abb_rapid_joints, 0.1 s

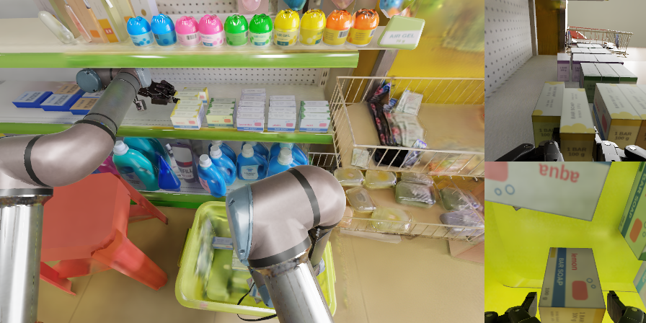R joints 118 -29 125 -169 -119 -239, 312 -152 85, -1 -56 -83, 100 2 -3, 79. L joints 99 -32 35 -74 -156 -69, 820 338 586, 1 -92 -40, -100 -2 1, 34. Camera 74 -20 1093, 64 10 -76, 10 -99 -5
T_ROB_R: MoveAbsJ [117.6,-28.6,124.7,-168.5,-119.3,-238.7], vmax, fine, tool0;
T_ROB_R: g_MoveTo 79.4;
T_ROB_L: MoveAbsJ [98.9,-31.8,34.9,-74.3,-155.6,-69.4], vmax, fine, tool0;
T_ROB_L: g_MoveTo 34.1;

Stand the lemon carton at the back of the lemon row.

T_ROB_R: MoveAbsJ [117.7,-28.6,124.7,-168.6,-119.2,-238.7], vmax, fine, tool0;
T_ROB_R: g_MoveTo 80.0;
T_ROB_L: MoveAbsJ [98.8,-30.2,31.8,-73.0,-155.6,-69.5], vmax, fine, tool0;
T_ROB_L: g_MoveTo 0.0;
